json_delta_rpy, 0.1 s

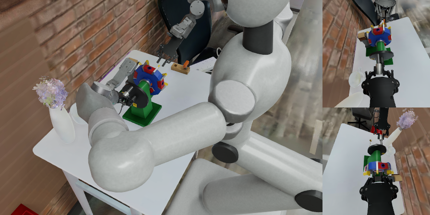R 379 -134 232, 27 70 -66, 92 1 39, 19. L 423 97 206, 17 -71 -68, -97 -1 -24, 22. Camera -76 710 983, 32 -60 -73, -88 -47 0

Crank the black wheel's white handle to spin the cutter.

{"right": {"position": {"x": 0.5, "y": -1.9, "z": 2.3}, "grip": 0.29}, "left": {"grip": 0.00}}
